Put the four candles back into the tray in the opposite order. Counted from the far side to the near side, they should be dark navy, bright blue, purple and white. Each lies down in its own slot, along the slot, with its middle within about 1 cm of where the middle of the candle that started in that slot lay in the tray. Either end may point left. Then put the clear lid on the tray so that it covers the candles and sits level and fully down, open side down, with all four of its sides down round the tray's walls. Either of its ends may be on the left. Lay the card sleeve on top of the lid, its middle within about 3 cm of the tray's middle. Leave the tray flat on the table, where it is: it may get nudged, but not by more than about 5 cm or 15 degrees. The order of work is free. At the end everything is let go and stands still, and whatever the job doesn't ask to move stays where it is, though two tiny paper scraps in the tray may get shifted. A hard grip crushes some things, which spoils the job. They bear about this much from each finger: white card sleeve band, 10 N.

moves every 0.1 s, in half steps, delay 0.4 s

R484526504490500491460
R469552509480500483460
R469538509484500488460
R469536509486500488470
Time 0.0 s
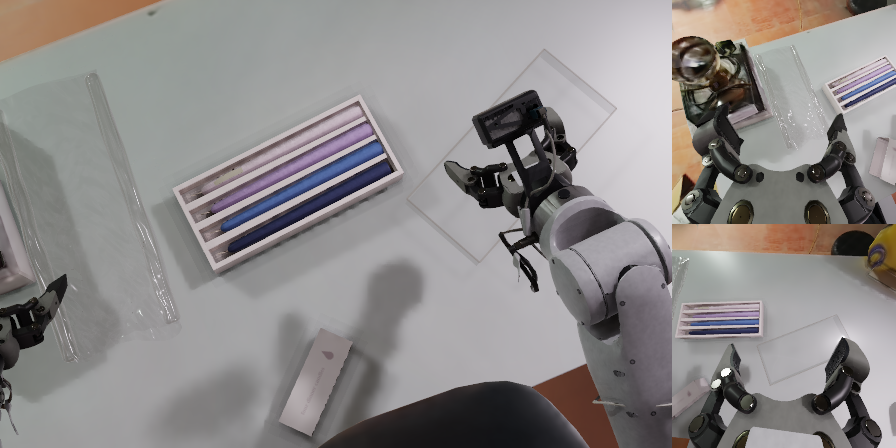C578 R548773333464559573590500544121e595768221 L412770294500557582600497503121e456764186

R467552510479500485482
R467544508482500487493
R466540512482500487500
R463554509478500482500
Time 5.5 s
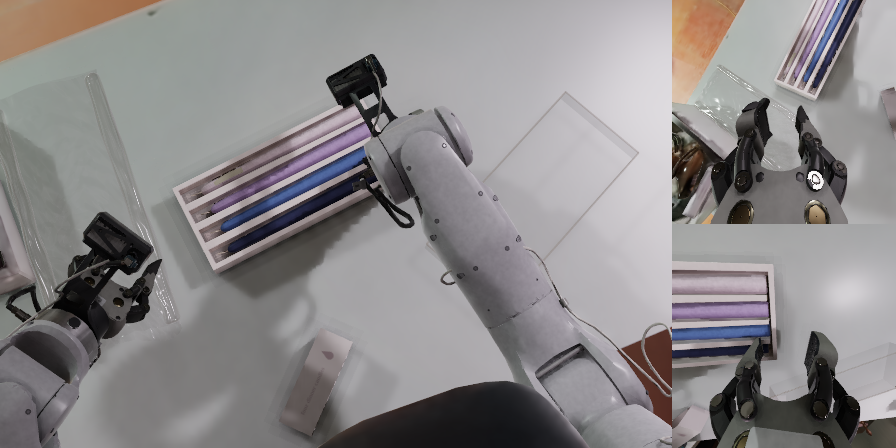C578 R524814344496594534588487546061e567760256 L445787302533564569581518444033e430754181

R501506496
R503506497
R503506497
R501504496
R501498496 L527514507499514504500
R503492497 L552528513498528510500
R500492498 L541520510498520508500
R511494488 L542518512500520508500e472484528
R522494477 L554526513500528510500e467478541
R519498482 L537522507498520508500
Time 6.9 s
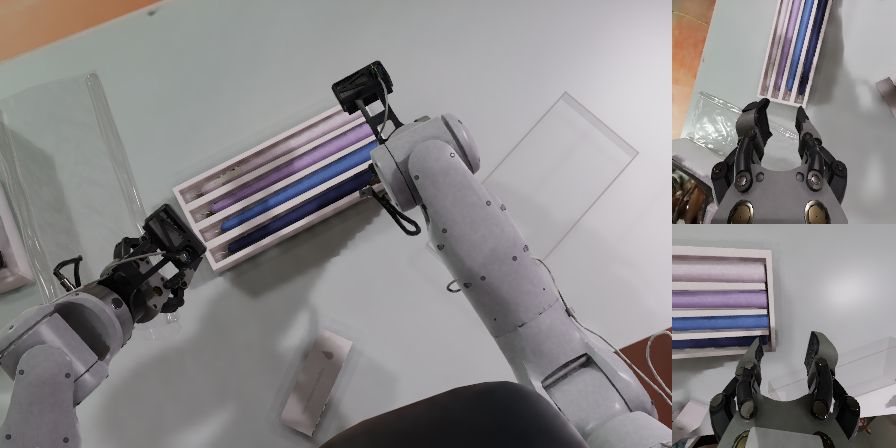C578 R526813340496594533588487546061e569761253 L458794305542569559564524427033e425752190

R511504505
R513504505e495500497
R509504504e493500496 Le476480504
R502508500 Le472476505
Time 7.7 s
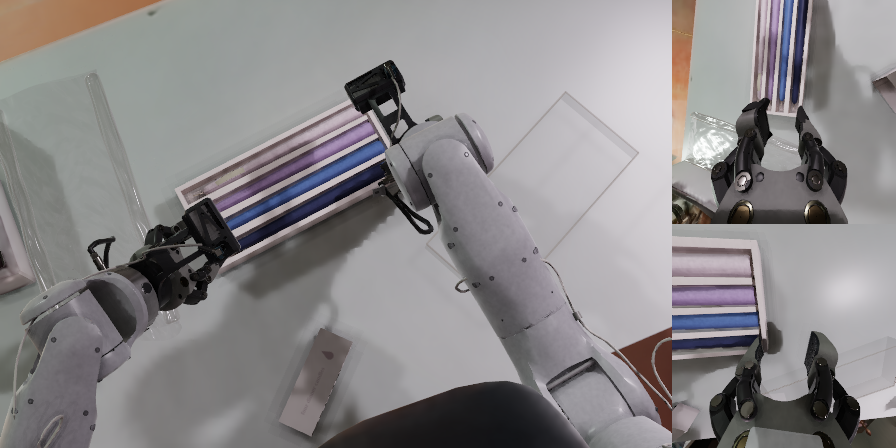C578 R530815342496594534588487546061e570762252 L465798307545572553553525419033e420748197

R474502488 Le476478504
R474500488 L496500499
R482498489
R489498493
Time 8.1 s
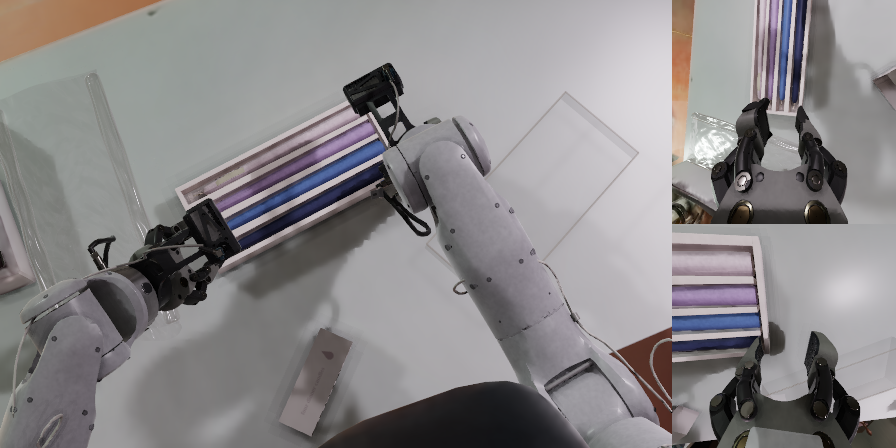C578 R529816341496594534588487546061e569762252 L465798307545572553553526419033e419747197

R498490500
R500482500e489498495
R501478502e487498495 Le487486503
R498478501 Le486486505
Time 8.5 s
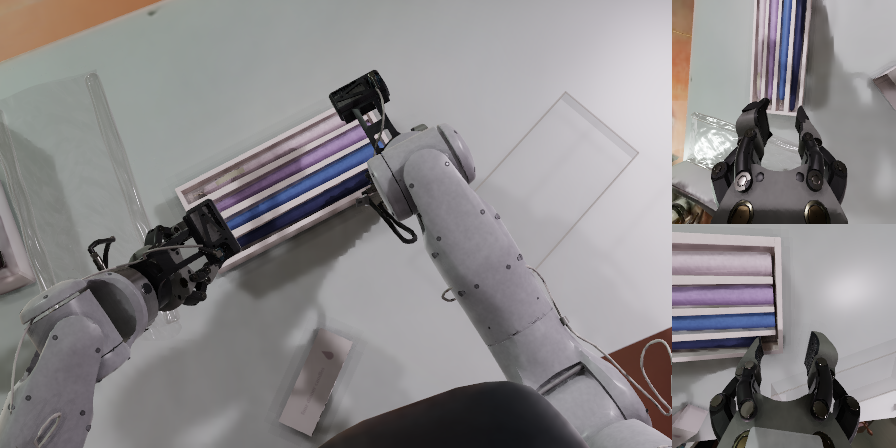C578 R525816339496594533588487546061e567762251 L465798306545572552553526419033e417745198

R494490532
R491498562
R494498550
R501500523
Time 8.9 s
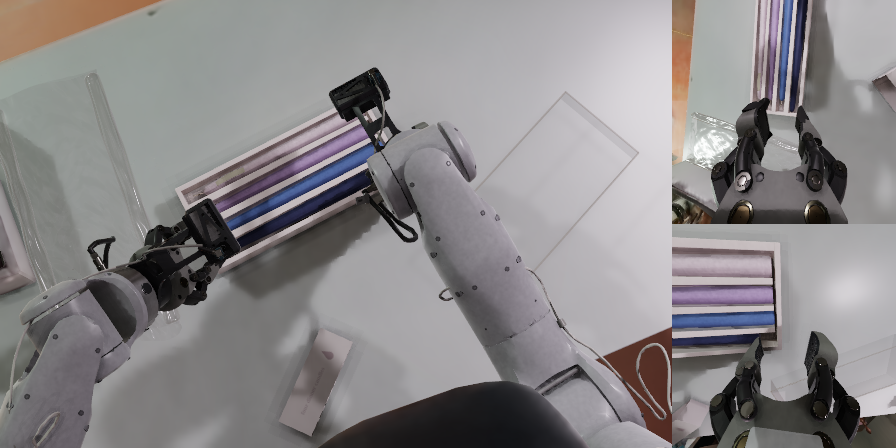C578 R525813339497594533588487547061e566761251 L465798307545572553553526419033e416743198

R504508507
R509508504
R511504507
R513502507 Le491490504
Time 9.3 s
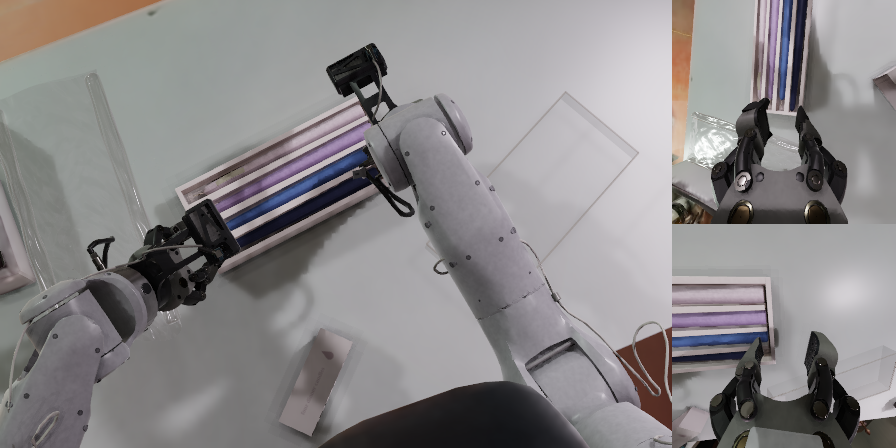C578 R524813347497594533588487546061e564758257 L465798306545572553553526419033e415743199

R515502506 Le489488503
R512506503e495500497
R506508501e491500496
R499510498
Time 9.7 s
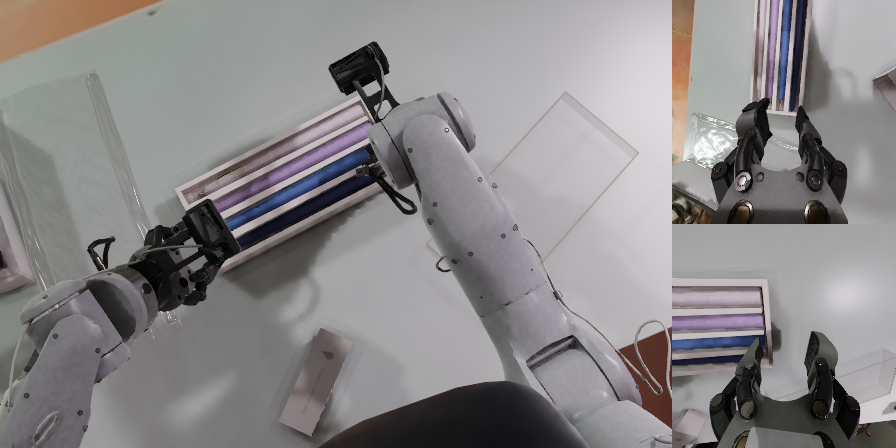C578 R525814348496594534588487547061e564758257 L465798307545572553553526419033e415742199

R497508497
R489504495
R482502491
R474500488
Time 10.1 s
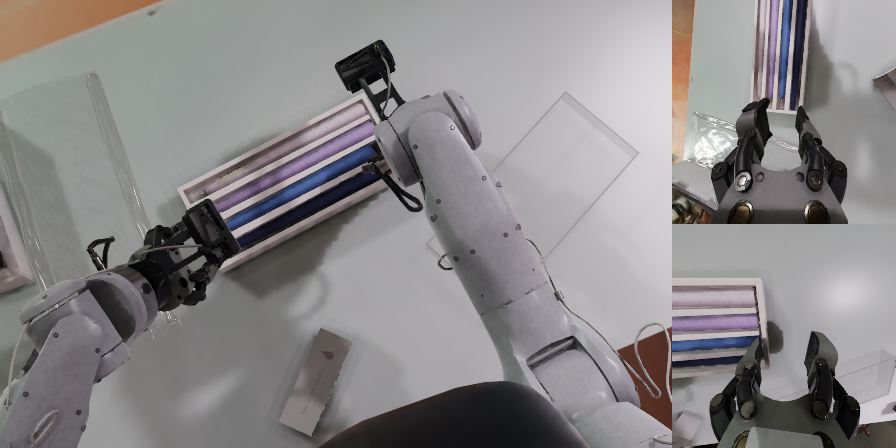C578 R527815349496594534588487546061e563758257 L465798306545572553553526419033e414741199

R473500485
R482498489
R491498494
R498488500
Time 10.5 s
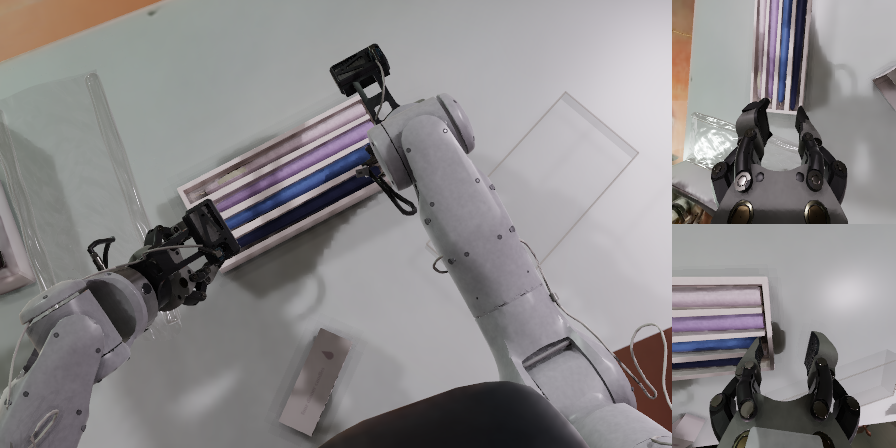C578 R525816347496594533588487546061e562758256 L465798306545572553553526419033e414741199

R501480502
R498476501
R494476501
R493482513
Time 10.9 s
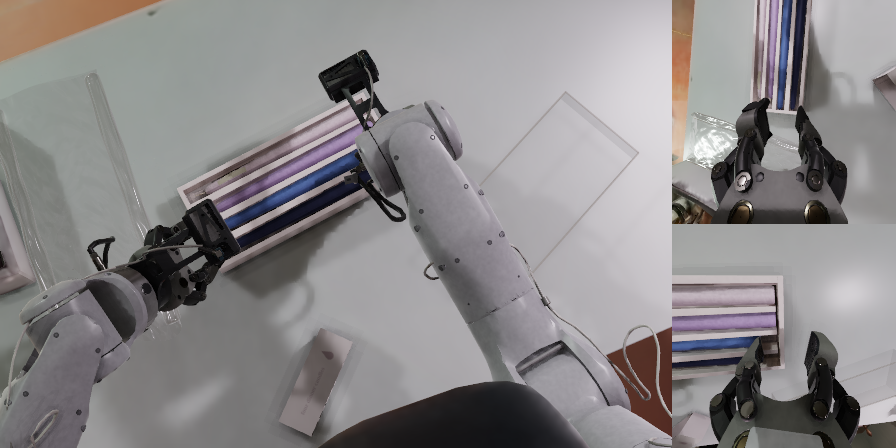C578 R522816346496594533588487546061e561758256 L465798306545572553553526419033e414741199

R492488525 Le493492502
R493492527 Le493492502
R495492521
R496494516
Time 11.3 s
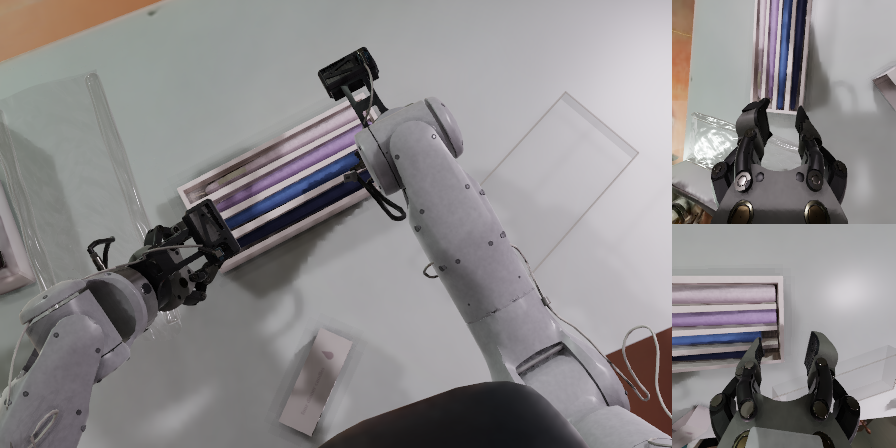C578 R522812346497594533588487546061e561757256 L465798306545572553553526419033e414741199

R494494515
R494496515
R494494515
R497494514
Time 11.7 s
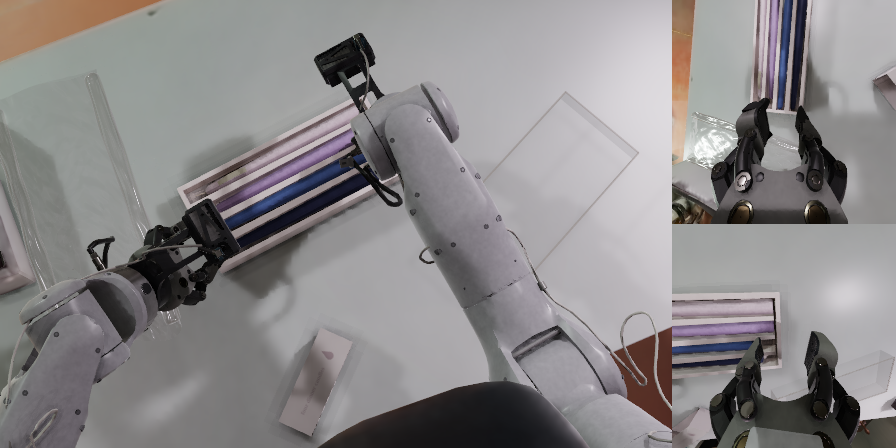C578 R521811350497594533588487546061e559755260 L465798307545572553553526419033e413740199

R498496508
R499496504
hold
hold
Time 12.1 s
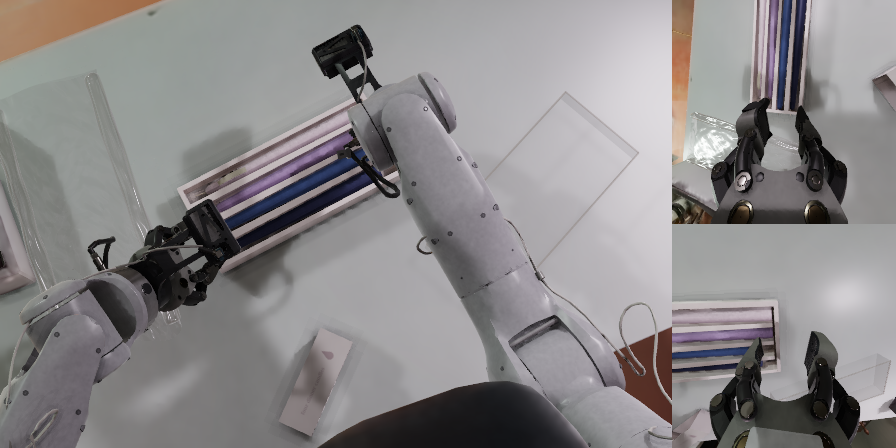C578 R520811352497594533588487546061e559753262 L465798306545572552553526419033e413740199

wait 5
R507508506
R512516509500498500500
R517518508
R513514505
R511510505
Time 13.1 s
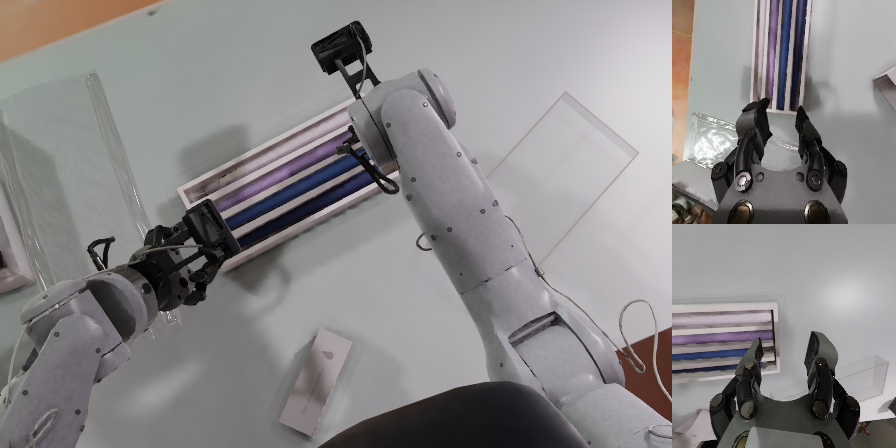C578 R520811353496594533588487547061e559752263 L465798306545572553553526419033e413740200

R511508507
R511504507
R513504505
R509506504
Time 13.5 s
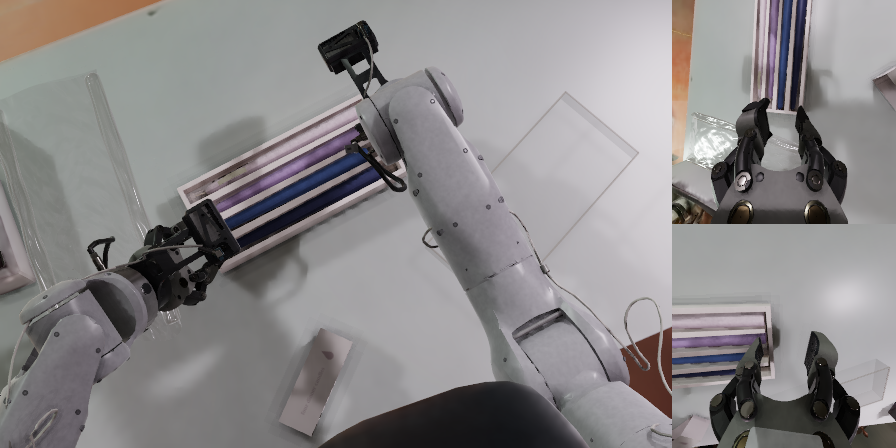C578 R522814354496594533587487547061e560752263 L465798306545572553553526419033e413740200

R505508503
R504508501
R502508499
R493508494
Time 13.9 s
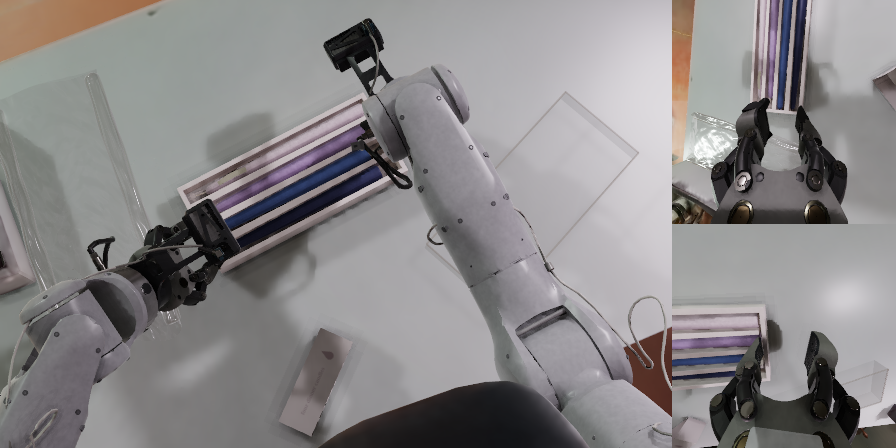C578 R524814355496594533587487547061e560752264 L465798306545572553553526419033e413740200

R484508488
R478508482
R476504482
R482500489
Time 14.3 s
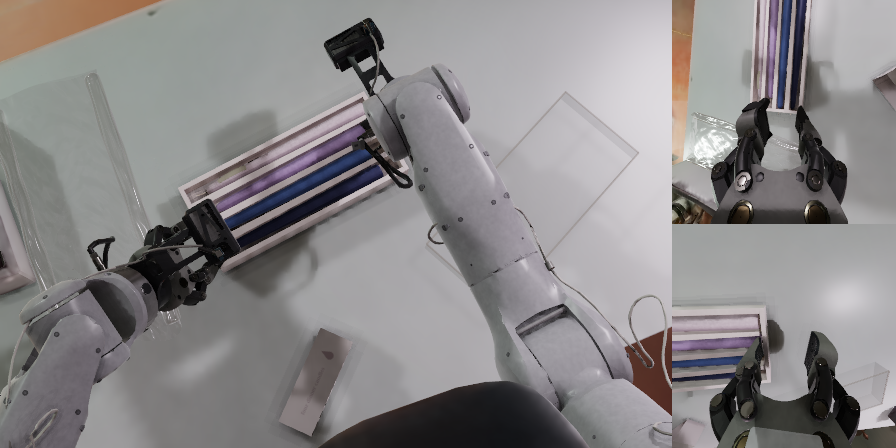C578 R524815356496594534587487547061e560752264 L465798306545572553553526419033e413740200

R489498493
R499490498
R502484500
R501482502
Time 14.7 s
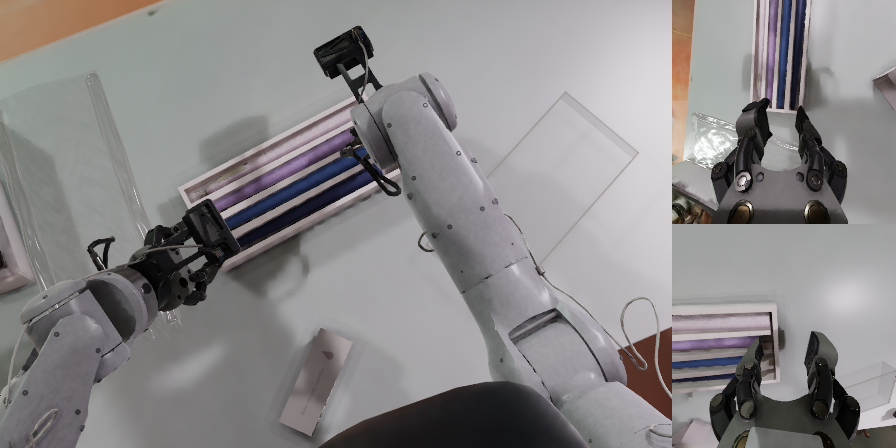C578 R520816353496594533587487547061e559752263 L465798306545572553553526419033e413740200

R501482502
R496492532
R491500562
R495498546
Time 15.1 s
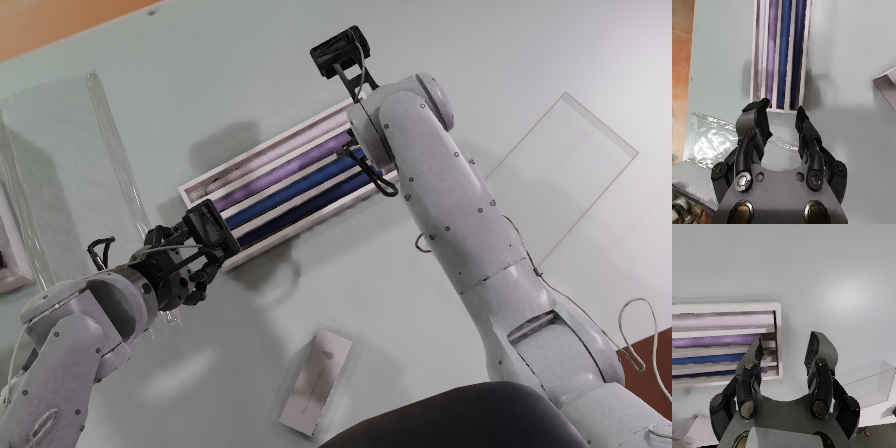C578 R519814353496594533587487547061e558752263 L465798306545572553553526419033e413740200

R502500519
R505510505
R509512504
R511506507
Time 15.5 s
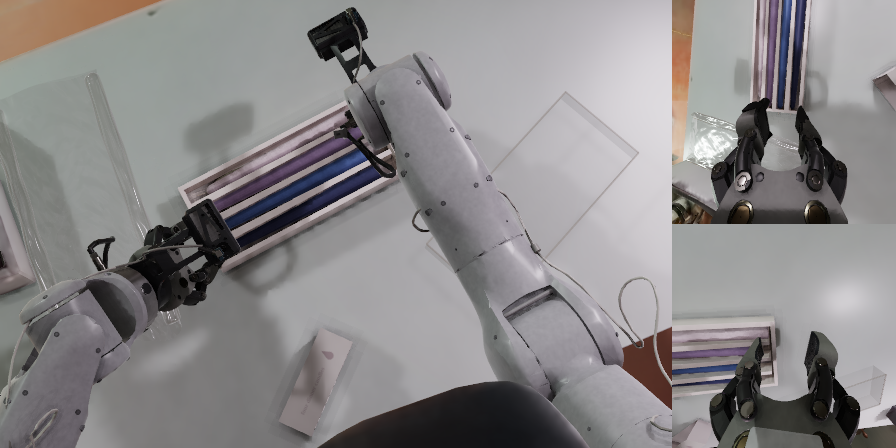C578 R519813360496594533587487547061e557747269 L465798306545572553553526419033e413740200

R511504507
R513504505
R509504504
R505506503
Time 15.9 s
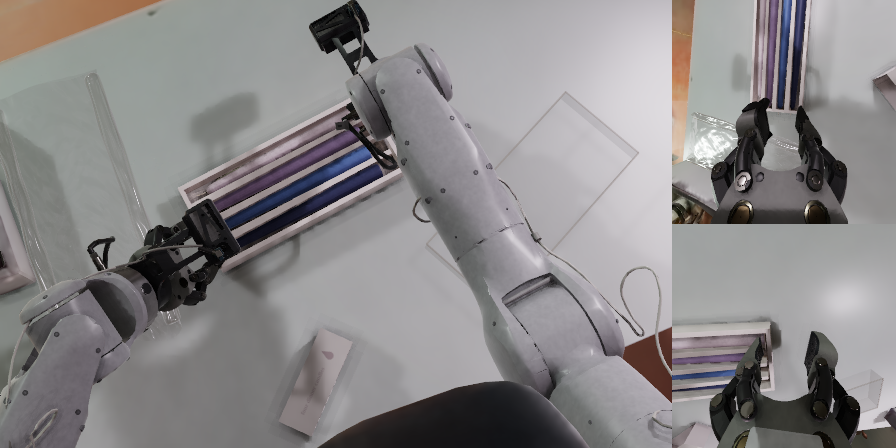C578 R519814362496594533587487547061e557744271 L465798306545572553553526419033e413740200

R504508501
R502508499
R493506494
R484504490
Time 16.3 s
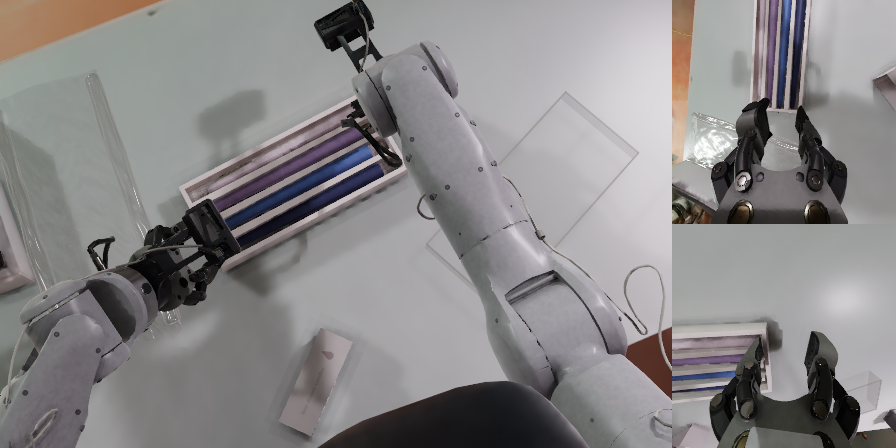C578 R521815362496594533587487547061e557744271 L465798306545572553553526419033e413740200

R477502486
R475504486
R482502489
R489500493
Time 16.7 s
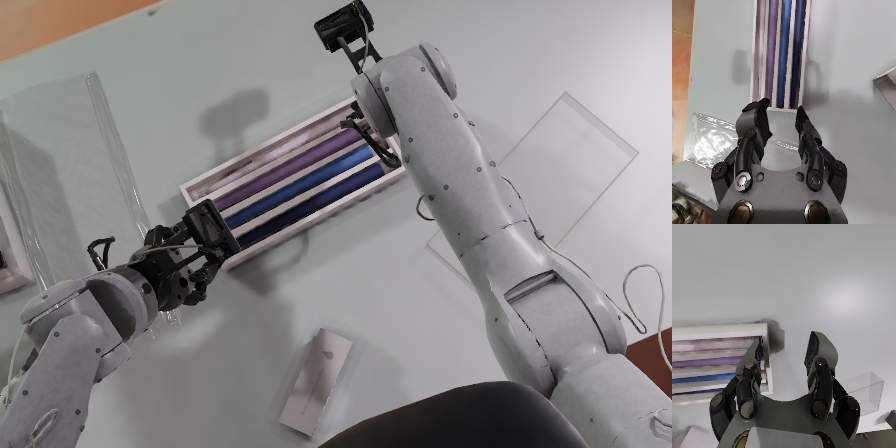C578 R520815362496594533587487547061e557744271 L465798306545572553553526419033e413740200

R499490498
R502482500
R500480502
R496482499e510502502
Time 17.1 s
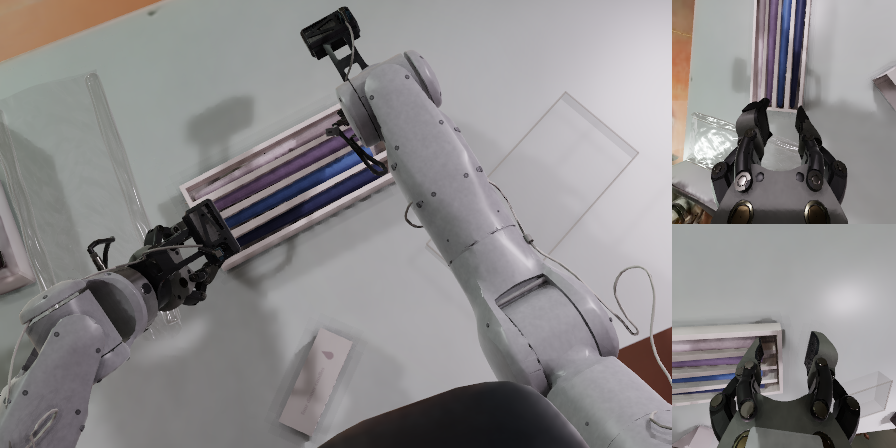C578 R516816360496594533587487547061e555744270 L465798306545572553553526419033e413740200

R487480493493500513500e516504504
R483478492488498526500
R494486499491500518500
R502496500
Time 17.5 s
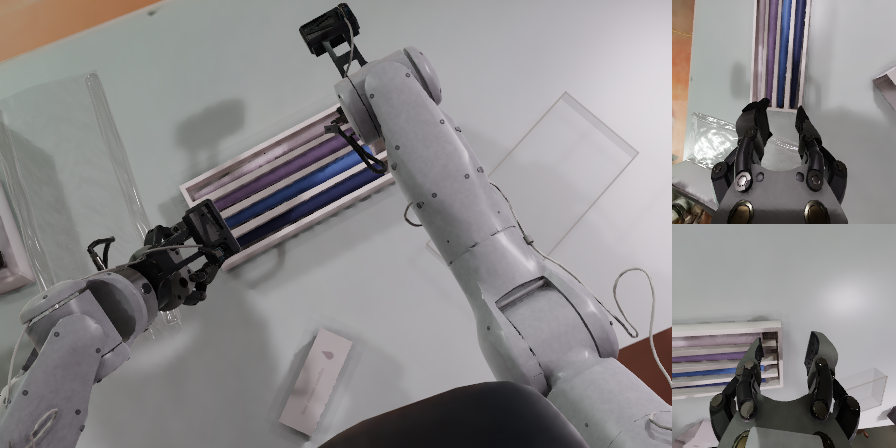C578 R516812359495594533587488547061e555744270 L465798306545572553553526419033e413740200

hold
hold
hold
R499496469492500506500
